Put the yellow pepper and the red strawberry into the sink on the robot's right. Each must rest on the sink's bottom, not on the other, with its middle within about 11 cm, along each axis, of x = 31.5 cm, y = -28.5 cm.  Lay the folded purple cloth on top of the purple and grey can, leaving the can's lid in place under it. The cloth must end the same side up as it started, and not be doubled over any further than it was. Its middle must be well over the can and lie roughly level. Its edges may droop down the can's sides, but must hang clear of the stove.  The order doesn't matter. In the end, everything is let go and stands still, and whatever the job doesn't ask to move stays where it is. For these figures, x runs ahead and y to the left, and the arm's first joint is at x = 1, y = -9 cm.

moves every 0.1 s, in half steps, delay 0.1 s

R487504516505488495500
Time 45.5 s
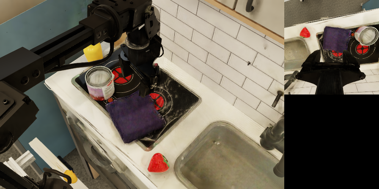C555 R496617332500600493444506583051

R473506532510474491500
R451514558517452485500
R434520579524436481500
R419520587531428484500
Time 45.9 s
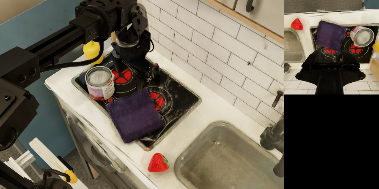C555 R491620342511599506426504567051

R417522585529426486500
R417522585530428490500
R415524586533428493500
R423530580529434499500
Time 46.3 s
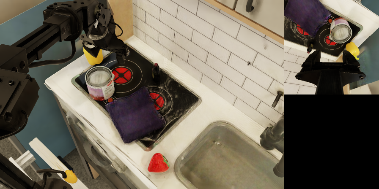C555 R478624360510592537403502523051

R430532572525442502500
R452530556517464504500
R469524541509482504500
R486512524504492501500
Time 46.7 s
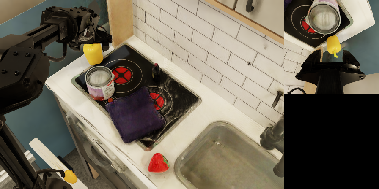C555 R469630371498587549400500495051

R491502513
R491496506
R491496506
R491496506
R493494506
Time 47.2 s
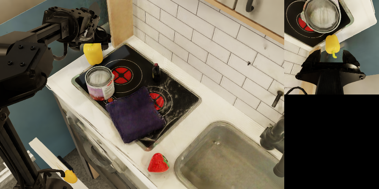C555 R469630372497587550400500494051

R495496503
R496498501
hold
hold
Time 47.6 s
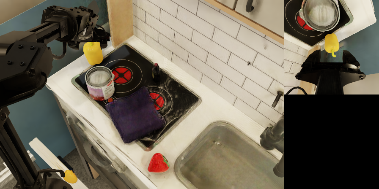C555 R468630372497586550400500494051

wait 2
R499516511
R499536519499500502500
R497544521
R499544519
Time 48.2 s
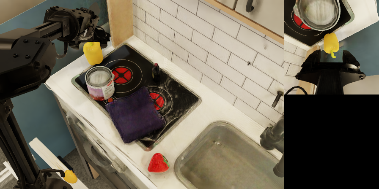C555 R468635375496586550400499494051

R499540519
R499538519
R498534515
R497530513
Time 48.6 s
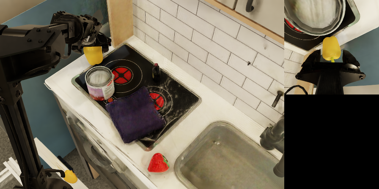C555 R468641379496587550400499494051

R498518509500500500479
R499510502500498500479
R502502500500500500486
R502502500500502500488
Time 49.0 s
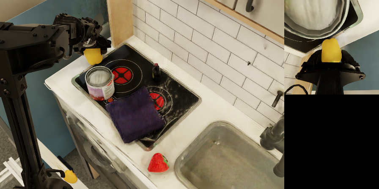C555 R467643380495586550400499493043

R502502500500500500488
R502502500500500500488
R504488493
R507474486498502499490
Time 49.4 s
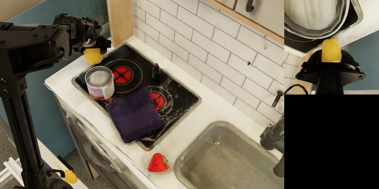C555 R467643380495586550400499493043

R509462477
R507448471
R508456473
R510468481
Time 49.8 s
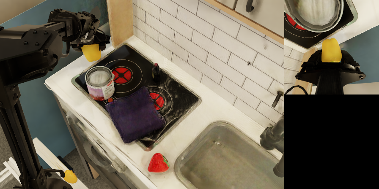C555 R467635377496586551400500492043

R509486487
R506494492
R504500493
R504500493
